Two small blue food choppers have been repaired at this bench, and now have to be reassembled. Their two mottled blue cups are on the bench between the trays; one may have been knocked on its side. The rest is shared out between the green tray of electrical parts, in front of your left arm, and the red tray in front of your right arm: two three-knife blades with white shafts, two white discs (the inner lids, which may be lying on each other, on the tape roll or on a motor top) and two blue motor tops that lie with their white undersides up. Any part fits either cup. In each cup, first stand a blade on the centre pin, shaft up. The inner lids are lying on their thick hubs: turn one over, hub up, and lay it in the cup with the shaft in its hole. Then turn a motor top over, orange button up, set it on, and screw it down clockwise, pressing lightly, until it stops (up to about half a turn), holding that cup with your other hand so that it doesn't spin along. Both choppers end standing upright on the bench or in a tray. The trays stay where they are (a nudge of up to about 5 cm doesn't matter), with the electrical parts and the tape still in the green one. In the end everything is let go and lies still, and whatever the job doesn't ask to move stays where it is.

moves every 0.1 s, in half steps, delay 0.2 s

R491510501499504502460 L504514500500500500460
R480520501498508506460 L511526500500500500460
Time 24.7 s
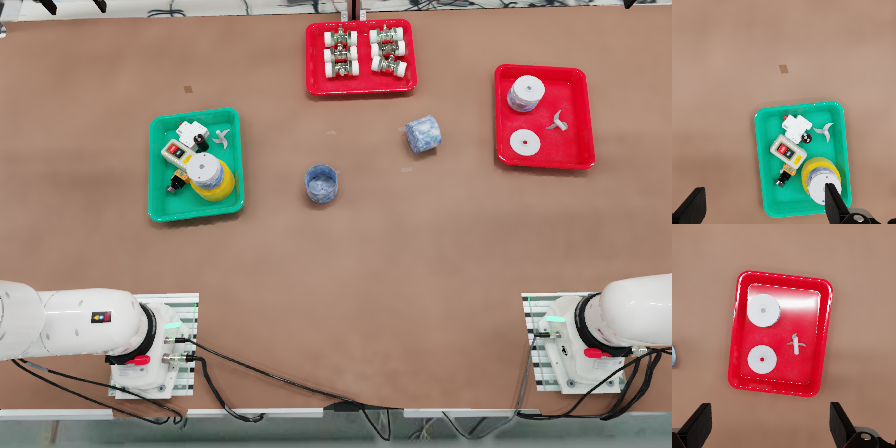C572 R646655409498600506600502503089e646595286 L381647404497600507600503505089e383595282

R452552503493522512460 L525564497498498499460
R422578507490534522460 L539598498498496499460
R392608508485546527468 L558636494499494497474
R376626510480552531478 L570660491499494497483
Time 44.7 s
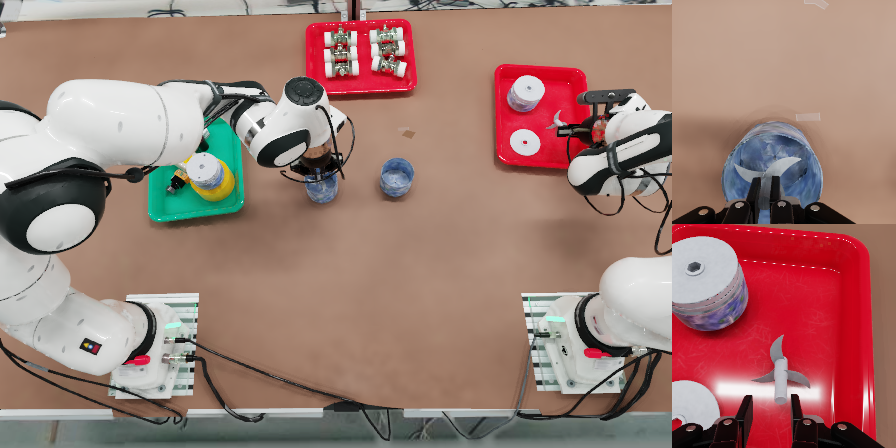C572 R655752403494584554600503507032e661609316 L486744363500600500599500513012e409609304

R511526515502498494500 L506544507
R513522511502498494500 L506542507
R512520509502498494500 L506536507
R512518509500498494500 L506530507
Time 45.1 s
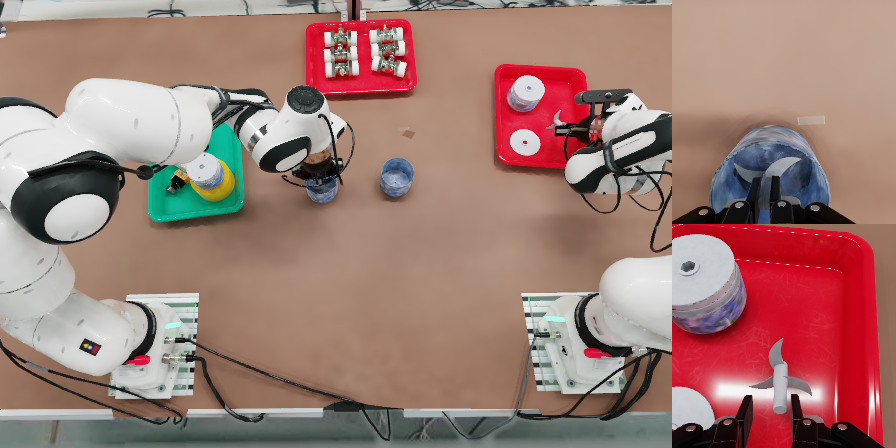C572 R655754404494584554600503507032e661611319 L487750363500600499599500513012e410611307

R510518508500498494468 L504522506
R504514506501498496468 L504518506
R500508504501498498469 L503514508
R502504501500500500485 L503514508
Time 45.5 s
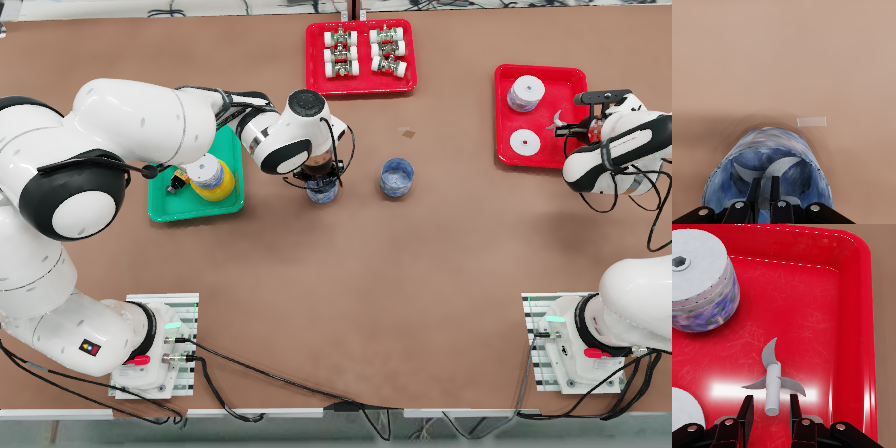C572 R656756405496584554600500507016e661612321 L487752363500600499599500513012e411612309

R503502497498500499489 L504514506
R501502496498500499489 L503512503
R501502496498500499489 L502508501
R501502496
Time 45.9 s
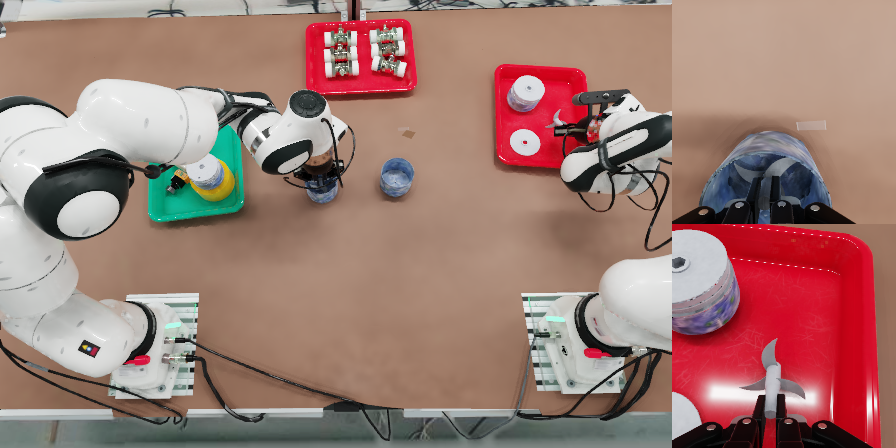C572 R656756406496583555600500508011e661613322 L487753364500600500599500513012e412613309

R501502496
R501502496 L498496499
R501502496 L498496499
R501502496 L498496499
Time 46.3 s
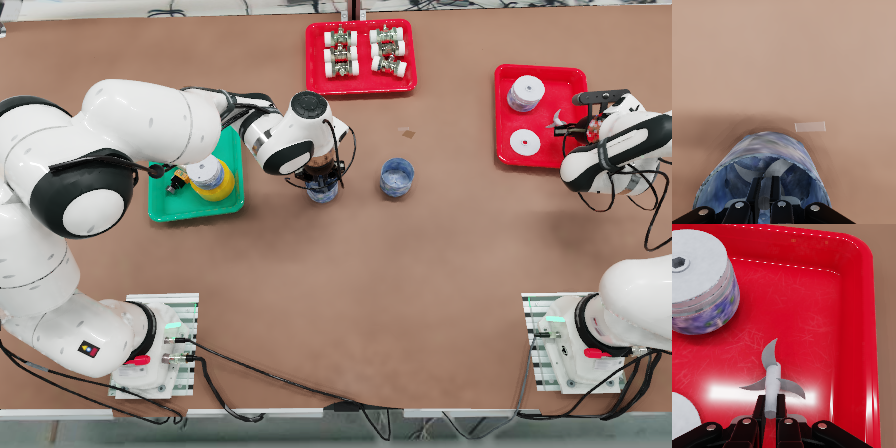C572 R656756406496583555600500508011e661613322 L488754364500600500599500513012e413614310

R501502496 L498496499
R501502496 L498496499
R501502496 L498496499
R501502496 L498496499
R501502496 L498496499
R501502496 L498496499
R501502496 L498496499
R501502496 L498496499
R501502496 L498496499
R501502496 L496498499
R501502496 L496498499
R501502496 L497500497
R501502496 L497500497
R501502496 L497500497
R501488496491500501490 L497500497500500500514
R501474496483500500490 L497500497500500500513
R501438498467500498490 L497496497500500500513
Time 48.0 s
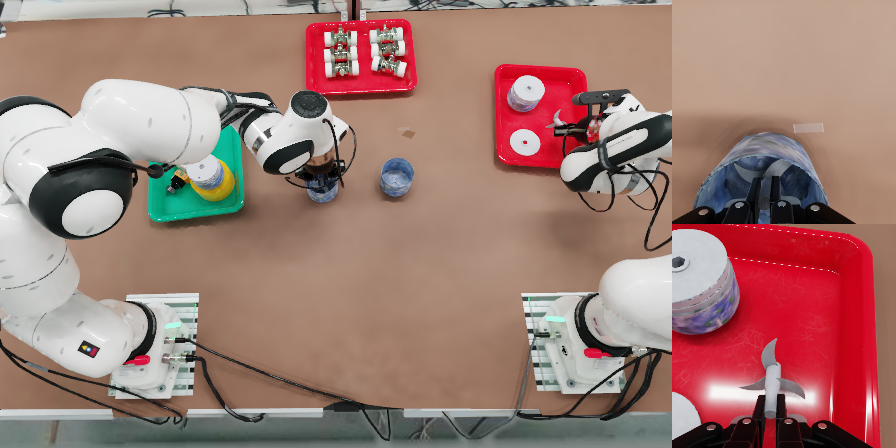C572 R656756406496584555600500508011e661612320 L488753364500600500599500513012e413613309

R499404497454502497490 L497494497500500500505
R484380496449504498490 L497466497
R475362499453504495490 L497440497
R442372495455504494490 L493410497500500496518
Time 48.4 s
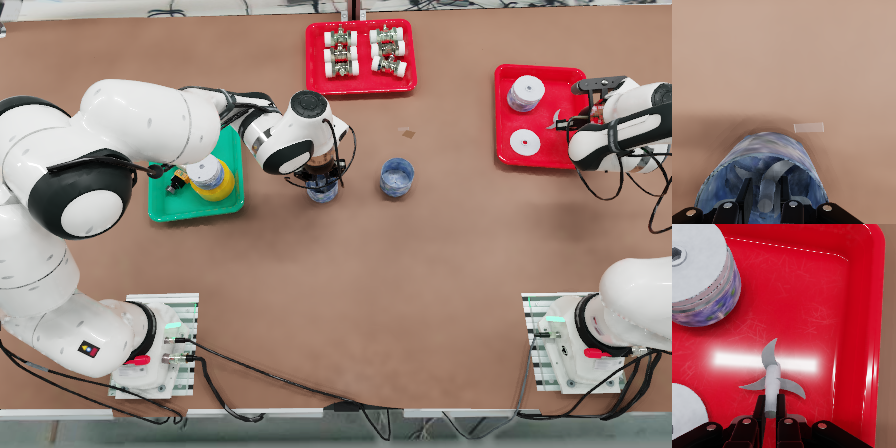C572 R655750405495594532599502510011e657606312 L488753364500600500599500513024e412612308

R409388491455504494490 L489388496497500490518
R375406486453504493490 L468392499495500468518
R356414485451506494490 L445404504497502447506
R345434479459506495490 L430426509497504437500
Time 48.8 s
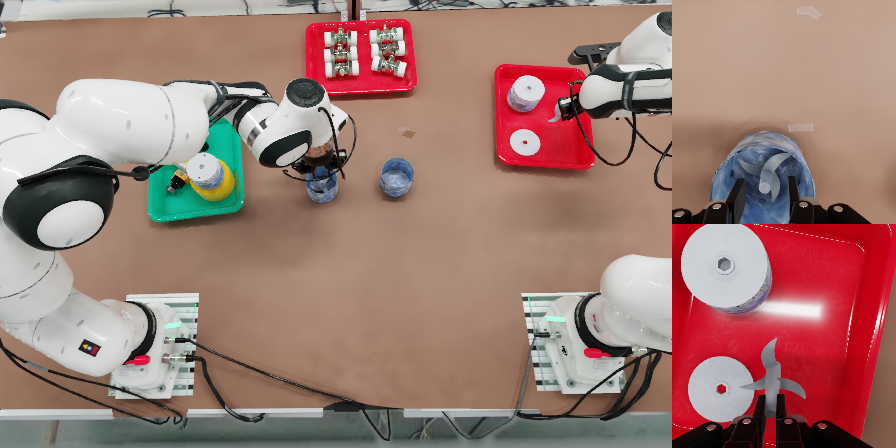C572 R644733401499600504599501511011e650600302 L488739365505600501599495514042e407607303

R394458496476506495490 L416448517502502439500
R394480491482506497490 L418458518503500441500
R437496502490508498490 L437458519507500443500
R413504488490508498490 L443452521507500436500
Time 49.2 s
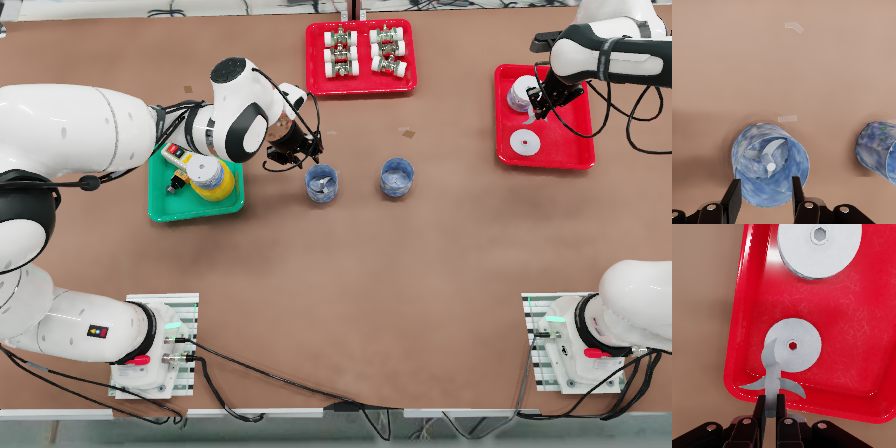C572 R623724395502599484599500511011e646600303 L478729367537593497592463515042e397600294

R436502499496508499490 L456450520507500443500
R403504484496506499490 L442432527506502423500
R378504472494506498490 L431414535506500406500
R351504458490508498490 L413398548507500387500
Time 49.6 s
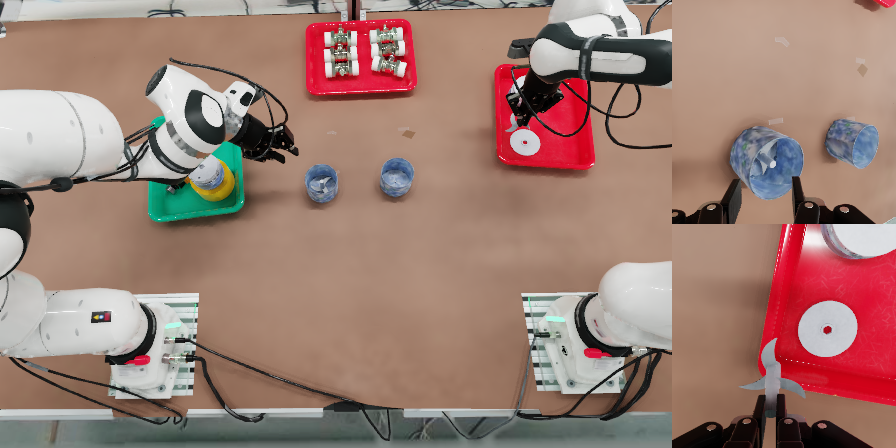C572 R612725390502597478599501511011e644601306 L469724370564577499576437515042e391598289

R334504451490508498490 L400396558508496383500
R330506452490508498490e462526543 L403400563508494383500
R331508454490506498490 L431426561509492405500
R333510455488506498490 L457450563509492422500
